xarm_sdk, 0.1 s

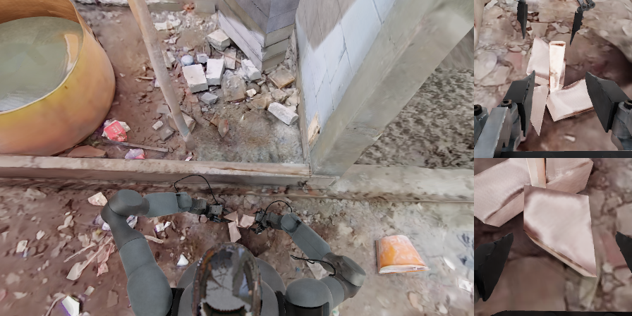R 374 -103 87, 17 62 -76, 96 -27 0, 88. L 371 29 195, -7 -76 -65, -100 9 0, 45. Camera 70 -11 1577, 43 0 -90, 3 -100 1
right.set_servo_cartesian([374.0, -102.9, 87.5, -180.0, -40.1, 74.4])
right.set_gripper_position(812)
left.set_servo_cartesian([371.2, 29.3, 194.7, 179.8, -49.5, -95.1])
left.set_gripper_position(413)

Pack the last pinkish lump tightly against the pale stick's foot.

right.set_servo_cartesian([373.3, -126.2, 104.0, -180.2, -40.0, 74.4])
right.set_gripper_position(821)
left.set_servo_cartesian([373.1, 49.8, 205.2, 180.0, -49.4, -95.0])
left.set_gripper_position(417)
